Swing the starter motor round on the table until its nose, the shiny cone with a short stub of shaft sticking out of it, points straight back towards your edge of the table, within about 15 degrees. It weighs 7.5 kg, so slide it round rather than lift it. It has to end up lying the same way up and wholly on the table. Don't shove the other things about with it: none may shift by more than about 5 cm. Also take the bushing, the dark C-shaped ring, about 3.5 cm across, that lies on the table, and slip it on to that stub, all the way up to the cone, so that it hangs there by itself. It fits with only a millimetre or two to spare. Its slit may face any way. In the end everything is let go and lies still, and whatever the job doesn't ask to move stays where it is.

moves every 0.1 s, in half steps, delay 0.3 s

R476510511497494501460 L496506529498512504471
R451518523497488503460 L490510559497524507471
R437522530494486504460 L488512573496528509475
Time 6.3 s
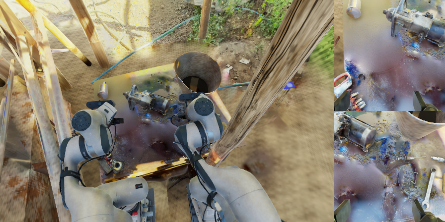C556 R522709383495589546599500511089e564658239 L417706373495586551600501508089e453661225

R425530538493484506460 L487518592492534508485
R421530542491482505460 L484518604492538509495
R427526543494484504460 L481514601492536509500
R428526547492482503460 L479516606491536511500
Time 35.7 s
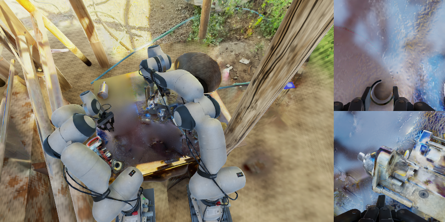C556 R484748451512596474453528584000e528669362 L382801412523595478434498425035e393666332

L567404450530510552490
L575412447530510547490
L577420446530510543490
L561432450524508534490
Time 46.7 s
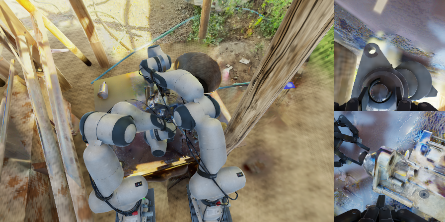C556 R484748451512596474453528584000e527669362 L481778424502542591406532488052e439645330

L504500495
hold
hold
hold
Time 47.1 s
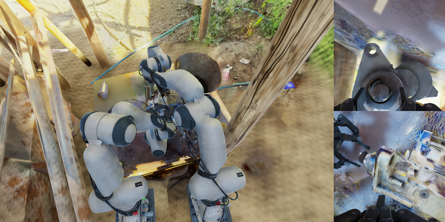C556 R484748451512596474453528584000e527669362 L482778424503542591406532488052e439645330

hold
L499496471
L500492444
L498482428
L495466424
L491454433506502501500
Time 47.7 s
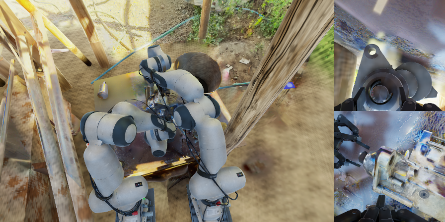C556 R484748451512596474453528584000e527669362 L482779422502543590406532487052e439645329

L490456452507502503500
L483448449506502502500
L478442440
L480450450
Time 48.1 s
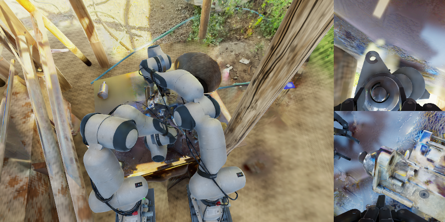C556 R484748451512596474453528584000e527669362 L482779413503544590406533487052e442642324

L485456463506502502500
L488468477506502502500
L491480485
L496490490
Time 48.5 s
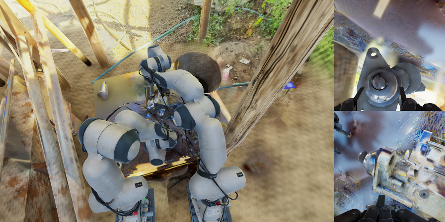C556 R484748451512596474453528584000e527669362 L480774408503544590406533487052e445638314

L498494490
L499494493
L498494495
L496496498
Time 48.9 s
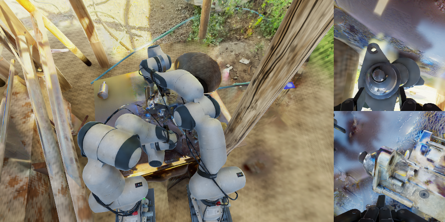C556 R484748451512596474453528584000e527669362 L479771406503542591406533488052e447636309

L496498500
hold
hold
hold
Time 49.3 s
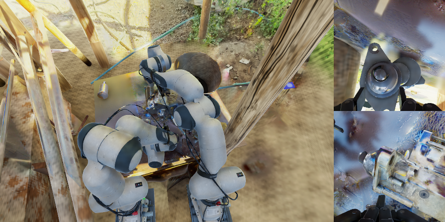C556 R484748451512596474453528584000e527669362 L479771405504542591406532489052e448636308

hold
hold
hold
hold
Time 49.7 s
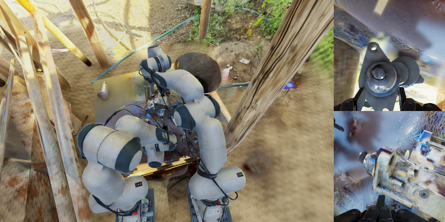C556 R484748451512596474453528584000e527669362 L478770405503542591406532488052e448635307

hold
hold
hold
hold
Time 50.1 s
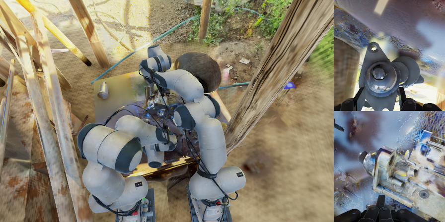C556 R484748451512596474453528584000e527669362 L479770405503542591406532488052e448635307

hold
hold
hold
hold
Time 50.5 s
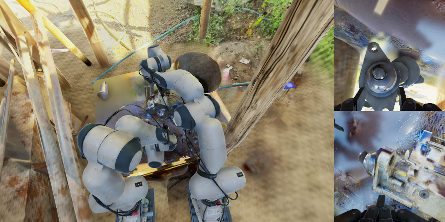C556 R484748451512596474453528584000e527669362 L479770405503542591406532488052e448635307

hold
hold
L501498503
hold
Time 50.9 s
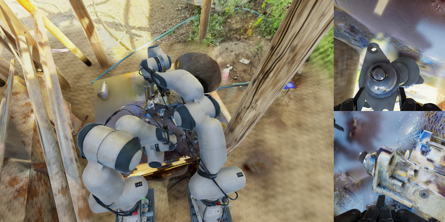C556 R484748451512596474453528584000e527669362 L479771405503542591406532488052e448635307

done
